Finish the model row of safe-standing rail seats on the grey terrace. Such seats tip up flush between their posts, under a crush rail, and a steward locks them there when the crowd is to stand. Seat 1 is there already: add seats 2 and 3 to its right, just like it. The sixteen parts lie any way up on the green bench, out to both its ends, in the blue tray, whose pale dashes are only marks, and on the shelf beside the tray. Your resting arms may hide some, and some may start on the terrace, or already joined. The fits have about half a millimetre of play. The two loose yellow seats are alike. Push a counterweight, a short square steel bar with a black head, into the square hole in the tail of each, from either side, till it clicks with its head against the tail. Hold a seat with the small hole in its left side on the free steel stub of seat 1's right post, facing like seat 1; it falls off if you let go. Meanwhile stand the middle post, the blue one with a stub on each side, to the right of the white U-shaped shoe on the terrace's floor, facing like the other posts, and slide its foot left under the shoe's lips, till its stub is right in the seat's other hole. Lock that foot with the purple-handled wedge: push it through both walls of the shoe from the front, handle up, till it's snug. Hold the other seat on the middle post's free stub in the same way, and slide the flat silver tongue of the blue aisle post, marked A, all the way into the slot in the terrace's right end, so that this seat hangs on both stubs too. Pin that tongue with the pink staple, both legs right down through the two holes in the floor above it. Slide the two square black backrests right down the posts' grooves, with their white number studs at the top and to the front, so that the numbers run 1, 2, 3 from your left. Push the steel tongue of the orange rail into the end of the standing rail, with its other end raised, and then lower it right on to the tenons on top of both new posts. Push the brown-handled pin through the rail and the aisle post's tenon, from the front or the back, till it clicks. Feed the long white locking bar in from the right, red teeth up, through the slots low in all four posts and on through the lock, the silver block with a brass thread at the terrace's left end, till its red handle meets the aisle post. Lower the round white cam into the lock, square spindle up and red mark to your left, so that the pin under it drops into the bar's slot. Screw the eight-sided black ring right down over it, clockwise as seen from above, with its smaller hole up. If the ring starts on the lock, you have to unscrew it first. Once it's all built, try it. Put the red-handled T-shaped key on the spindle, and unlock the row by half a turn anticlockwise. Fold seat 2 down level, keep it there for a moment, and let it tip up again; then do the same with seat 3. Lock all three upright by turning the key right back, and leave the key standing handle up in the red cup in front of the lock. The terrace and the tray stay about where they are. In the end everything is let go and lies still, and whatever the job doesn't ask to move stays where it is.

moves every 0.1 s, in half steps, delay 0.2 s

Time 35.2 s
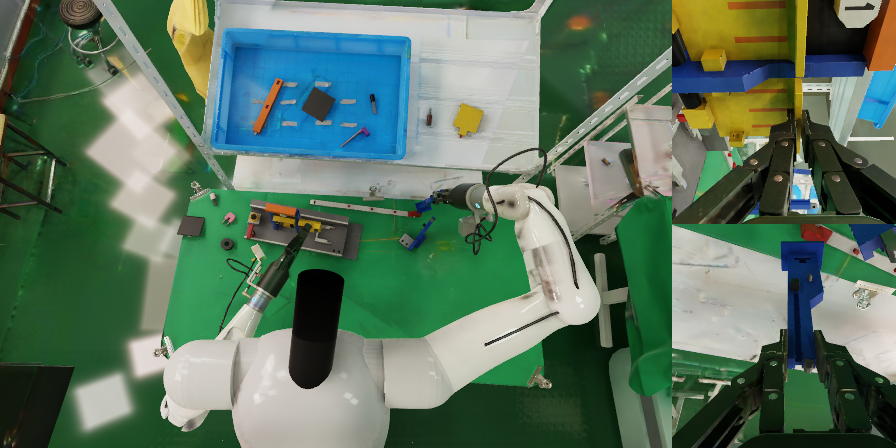C572 R579786364481590540407497462020e611688272 L485800344552501585500400501005e413765217

R429500477494462489490
R429496475494462489490
R425494473494462489490
R420492470494462489490
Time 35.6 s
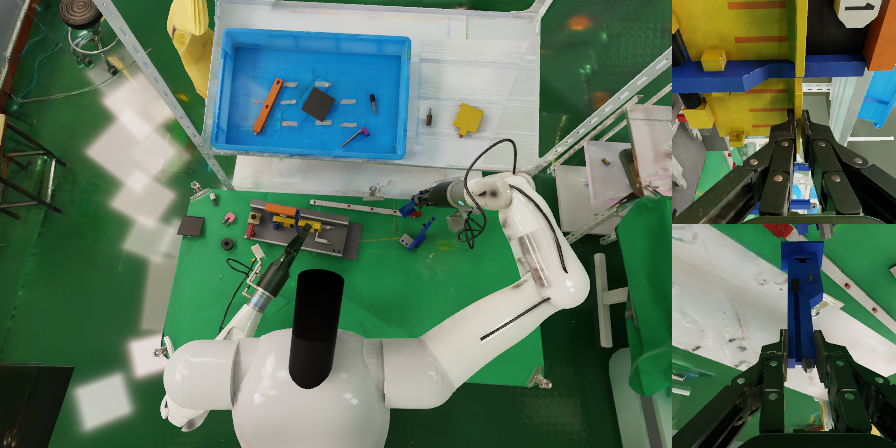C572 R567786360478592532419501442020e607687279 L485800344552501585500400501005e413765217

R403486469497460493490e465496543
R394482468496460497490e463498543
R390482465496464501490
R387482461497466506490
